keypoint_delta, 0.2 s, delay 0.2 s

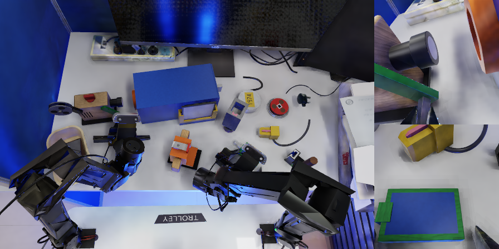R 214 843 211, 52 57 63, 77 -1 -63, 87. L -198 822 334, -28 33 90, 91 37 15, 11. Camera 856, 2 93 37, 100 -3 0

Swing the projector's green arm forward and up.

R480468483497506500502506492 L500500500490496498510504502
